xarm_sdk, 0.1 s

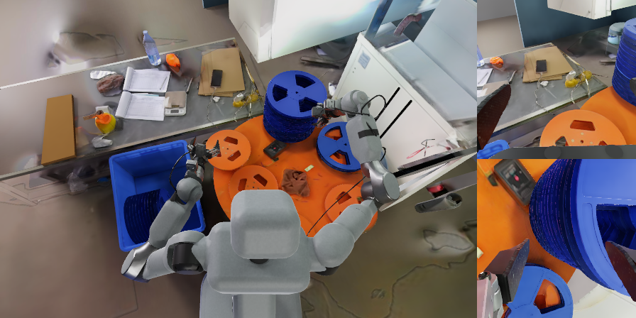R 688 -305 326, 41 28 -87, 91 -1 42, 71. L 539 210 370, 95 -15 -26, -15 -99 0, 100. Camera -136 49 1463, 46 1 -89, 1 -100 -1
right.set_servo_cartesian([688.5, -305.1, 325.8, 154.1, -15.0, 96.8])
right.set_gripper_position(604)
left.set_servo_cartesian([538.7, 210.0, 369.9, 179.9, -74.7, -8.6])
left.set_gripper_position(850)

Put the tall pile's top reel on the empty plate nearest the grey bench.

right.set_servo_cartesian([716.6, -303.5, 317.2, 159.6, -6.0, 103.5])
right.set_gripper_position(535)
